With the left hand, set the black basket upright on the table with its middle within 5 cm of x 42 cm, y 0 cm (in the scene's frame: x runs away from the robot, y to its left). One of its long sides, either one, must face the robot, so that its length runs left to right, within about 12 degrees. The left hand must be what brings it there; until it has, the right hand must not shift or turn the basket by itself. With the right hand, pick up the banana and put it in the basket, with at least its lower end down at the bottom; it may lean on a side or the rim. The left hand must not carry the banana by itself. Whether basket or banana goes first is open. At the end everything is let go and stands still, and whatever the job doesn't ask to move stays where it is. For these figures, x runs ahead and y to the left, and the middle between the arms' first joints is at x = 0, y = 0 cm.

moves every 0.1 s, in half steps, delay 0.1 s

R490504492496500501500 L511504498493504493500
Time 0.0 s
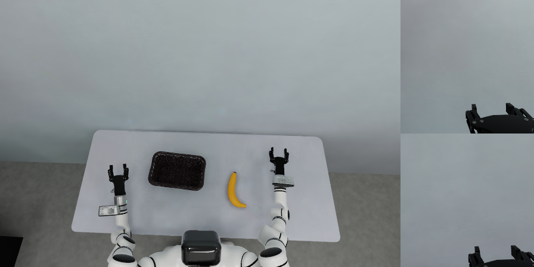C565 R603806371510499599599503490062e573768259 L398787344490465593598482503063e424769250

R480508484488502501500 L523508494486510486500
R472514468483504499500 L542516484476510482500e550518356
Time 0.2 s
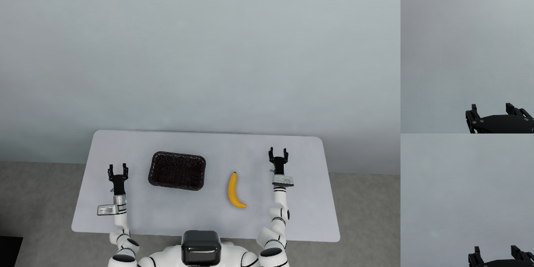C565 R601805371510501599599503490062e571769255 L399786344493468594598479500063e428770246

R469516461481504501500 L543518478470508477500
R462518453478504500500 L558522471461510463500e508484331
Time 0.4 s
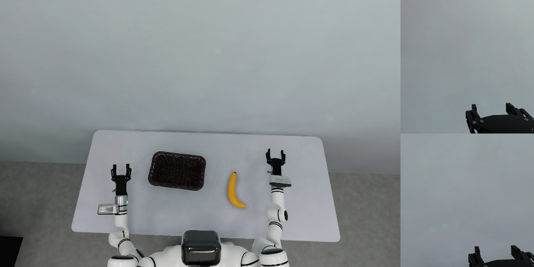C565 R597807369510507599599502489062e567772247 L403787344496474597597477498063e433772235

R457520447474504501500 L577530463452512457500e504470344
R451520437471504500500 L568530457449506467500
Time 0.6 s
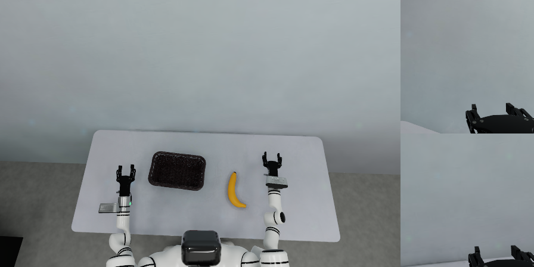C565 R592809365510516598599503489062e564773238 L411788343499489599592462497063e432770220

R453520430469506497500 L553528460450500476500
R454520427469504497500 L558524464452498479500
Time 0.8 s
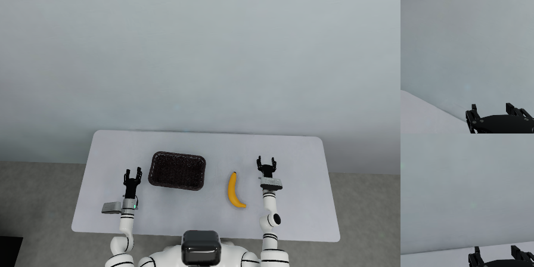C565 R584811359511527596599503488062e566772230 L419791339501507600587450503063e430766208

R452518428467502498500 L562522466452496479500
R449518431468500499500e550476478 L565520468452494479500
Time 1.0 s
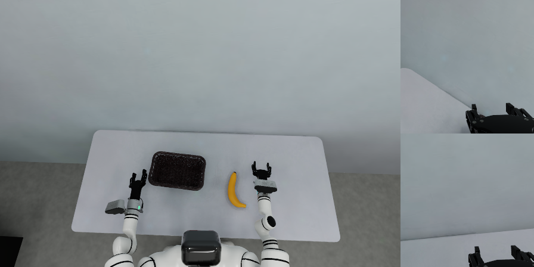C565 R578813352512538592599501487062e573769224 L426793336501524597581443513063e423762204

R442514435469498501500e524488489 L568518472453492481500
R436518437469498504500 L568516476455488479500
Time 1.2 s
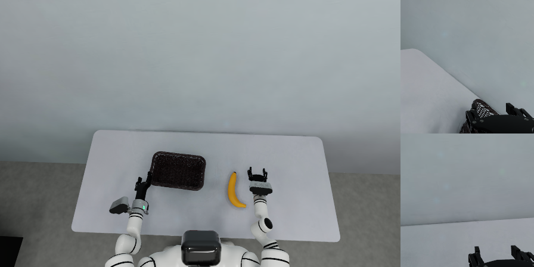C565 R572815345511548587599499488062e578767222 L432796332500541591576441526063e416761206

R433518439469496504500 L573514480456484477500
R431518443469494504500 L575514483459480475500
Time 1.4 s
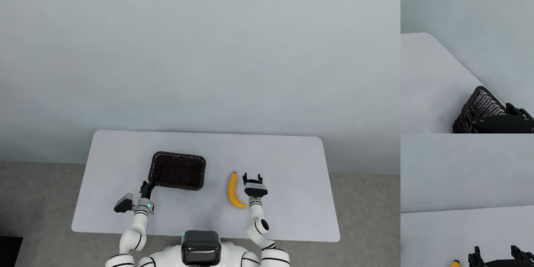C565 R565818337510558581599499489062e579767223 L438799329498556583570441541063e416764215

R429518444469494504500 L576510488461478473500
R427520448469492504500 L572512488462476472500e576522632
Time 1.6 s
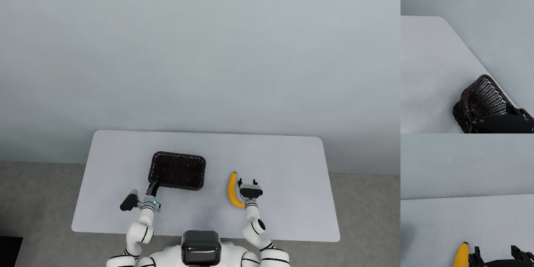C565 R558820331508568573600498491062e579767225 L444801327497569573560443556063e423770227

R428524450467492505500e494512559 L573514490465474473500e544498631
R437522460469490504500e498508569 L560514493467474476500
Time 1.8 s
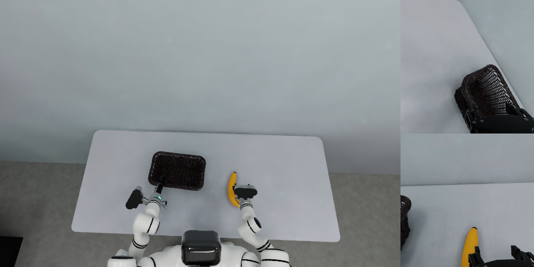C565 R551823325505576564600499493062e578769229 L450803325497579562547447570063e431772240

R445518472474488501500 L554514495470474477500
R457518478479492502500 L545514496476474478500e516480571
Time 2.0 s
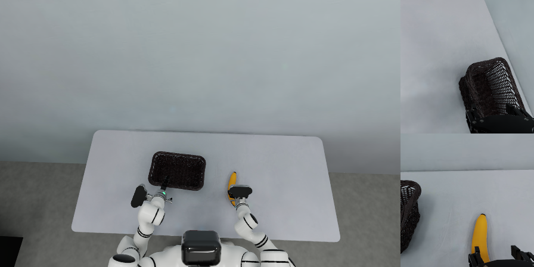C565 R546826320502583555600499497062e577770236 L456805324499586552534452581063e434770251

R463520481481492503500e502498554 L535512498479478483500e509480554
R475516488484494501500e511492553 L522512500483482485500
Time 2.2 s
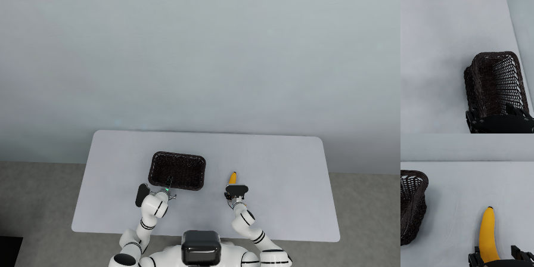C565 R541828318500587549600500500062e576770241 L460807324501590544521457588063e436768257

R485510496489492498500 L519510499487484487500
R492506498494496499500 L513506498493490493500
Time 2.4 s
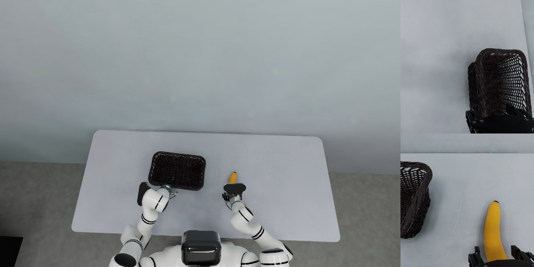C565 R539830317499590544600500502062e577770245 L462808324503592538513461591063e437767261

L507502500e491496508
Le487496506
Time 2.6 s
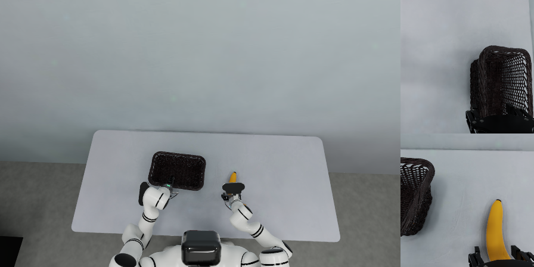C565 R538830316498590543600500503062e576770247 L463809323504593537510463592063e438767262

hold
hold
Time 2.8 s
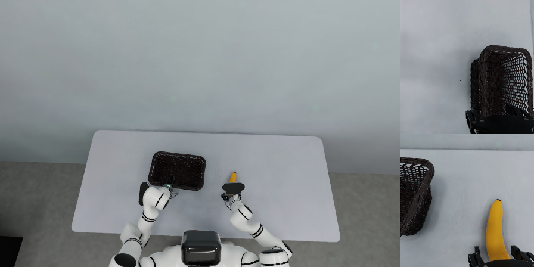C565 R538830316498590543600500503062e576770247 L463809323504593537510463592063e436766262

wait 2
R508506502500496500500 L503508501491502501500
R517510501500494500500 L506518501482504502500
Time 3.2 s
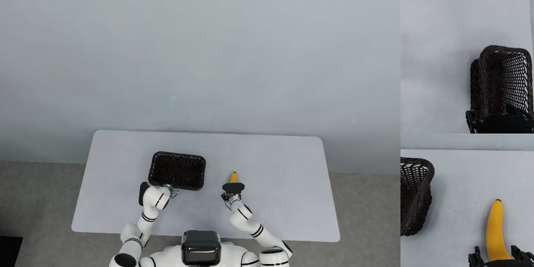C565 R538830317498590543600500504062e577769247 L463809323504593535510464593063e437766263

R518524505 L507524503479504502500
R509536511e516492509 L508528504478504503500e482470548
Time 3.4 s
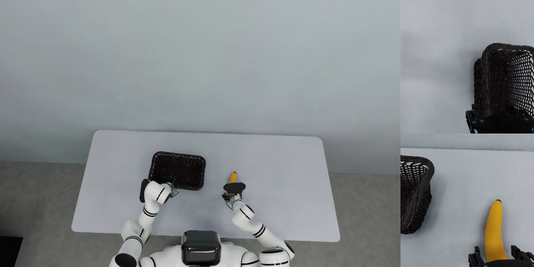C565 R540832317497590543600500506062e579769246 L464812323504596528512471595063e437764266

R503536512e512494514 L506536508488502503500e472480531
R503528515 L498542516
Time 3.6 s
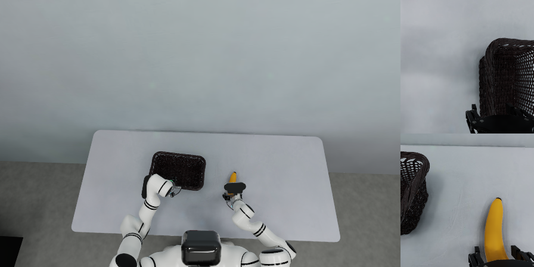C565 R540836318497591542600500505062e580768247 L465815324503598522513478597063e436762270

R499520513 L499542510500500500478
R498516508 L499536506500500500478
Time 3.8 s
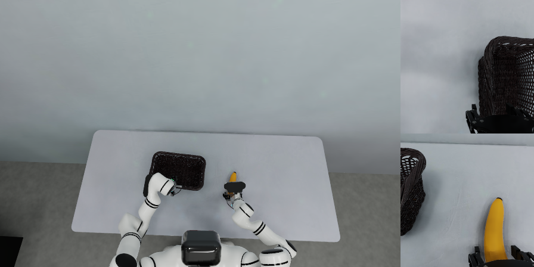C565 R541838319498591542600500505062e580768248 L465820325503598522513478597059e434762270

R497512507 L499526503500500500477e474494505
R496512505 L500520500499500498488e467488512
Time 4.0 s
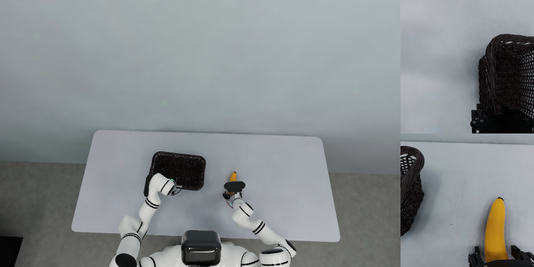C565 R541840320498591542600500505062e580768248 L465823326503598522513478597040e433762270

R495506503500498500460e506496513 L493508504500500500463
R497502502500498500460e508494512 L494502502501500502468
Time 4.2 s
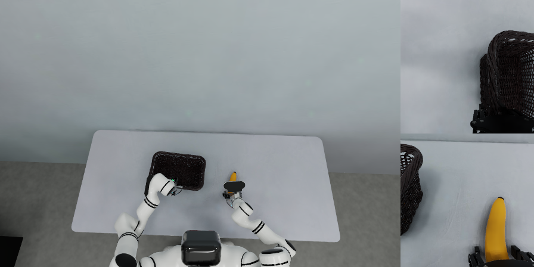C565 R541841320498591542600500505056e580768248 L465825326503598521513478597025e431761271

R502498503500498500460 L497500499500500500482
R501498502500500500461 L498498501500498500492
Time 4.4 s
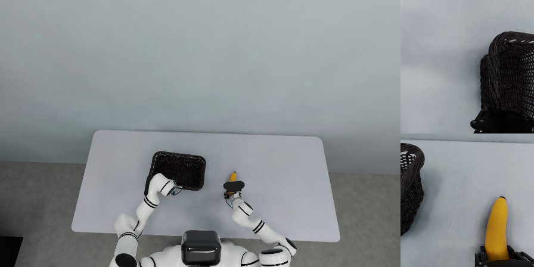C565 R540841321497591542600500506040e580767249 L465825326503598521514478597009e430761271

R500498500500500500461 L498498501500498500492
R500500500500500500461 L501500502500500500492
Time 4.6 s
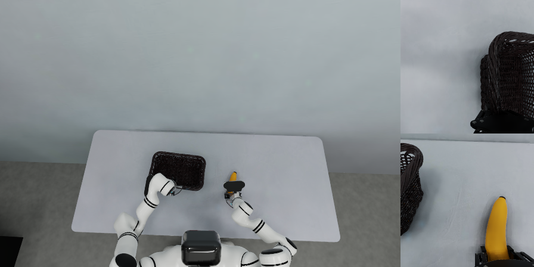C565 R541841321498591542600500506040e581767250 L465825326503598521513479597009e430761271

R497484499 L501490502
R497468499 L503482501
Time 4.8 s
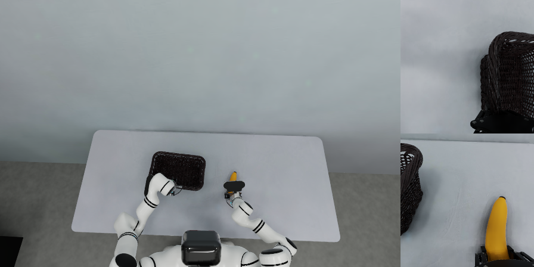C565 R541840321498591542600500506040e581767250 L465825326503598521513479597009e430761271

R499456503502492499490 L508472502
R501452502500486500490 L516466499e492476527
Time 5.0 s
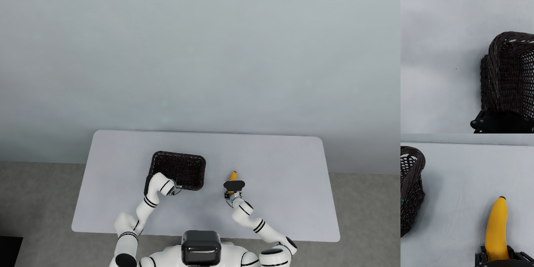C565 R540837320497591542600500507040e581767251 L465823326503598521513479597009e430760272

R502440503500478500490 L526466499e494474531
R502430503500472500490 L526472499
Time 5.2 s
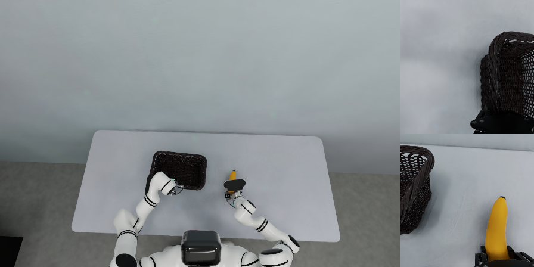C565 R540832320494591541599500513040e584765253 L467819325503598521512479597009e430758274

R504436502500476500490 L528482498
R505448504502480499490 L527490497
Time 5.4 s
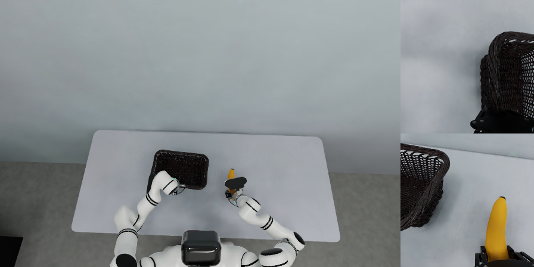C565 R540825320490591540597501523040e588762255 L470817325503598521513479597009e431756276

R504472502502488499490 L513496498e497488514
R504490502 Le491488511
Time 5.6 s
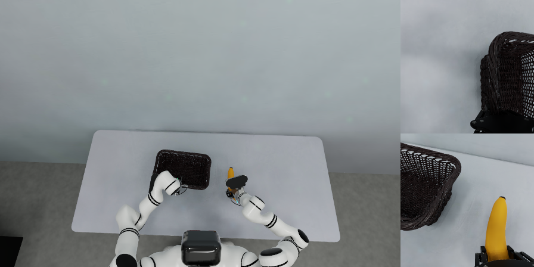C565 R540820321487591540596501529040e590760257 L472816325503598521513479597009e432756277

L497498502
hold
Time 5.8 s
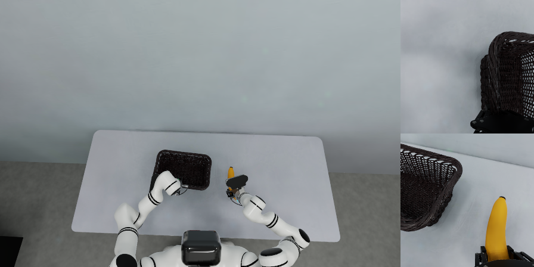C565 R540820321487591540595501530040e591759257 L472816325503598521513479597009e431755278

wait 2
R502482503500494500490 L511498498500498500492
R502464506500486500490 L524498496500494500492
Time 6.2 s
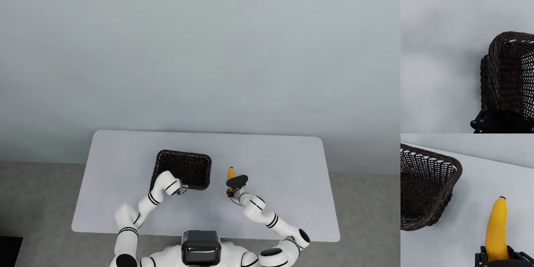C565 R540819321487591539595501531040e591759258 L473816325503598521513479597009e432755278

R500442514500478500490 L538498492500494500492
R498430518499470498490 L547498491500492500492e527484518
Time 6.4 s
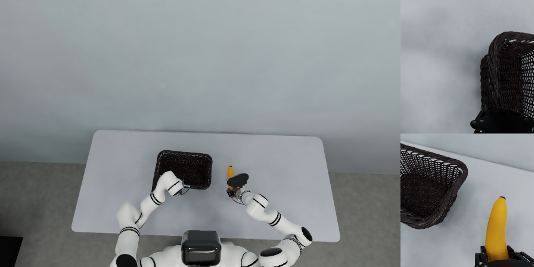C565 R540815321484591538593501537040e593756261 L475816324502598521510478597009e434754279

R485422532500460500490 L554500488500490500492e533480521
R474420537500452500490 L557498491501490502492
